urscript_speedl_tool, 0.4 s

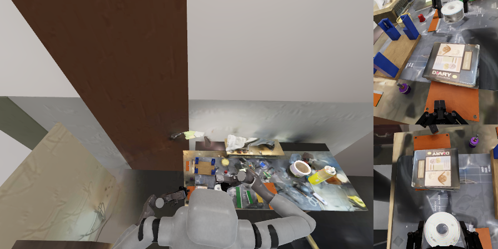R 222 1134 353, -53 84 -1, 5 4 100, 57. L 1 1168 349, 79 47 39, 25 33 -91, 0. Camera 1197, -1 76 65, 100 1 0

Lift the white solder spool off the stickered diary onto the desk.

speedl(in_tool([-0.173, 0.014, -0.068, 0.03, 0.01, 0.02]), a=5) # right
rq_move(194) # right
speedl(in_tool([0.000, 0.000, 0.000, 0.00, 0.00, 0.00]), a=5) # left
rq_move(255) # left
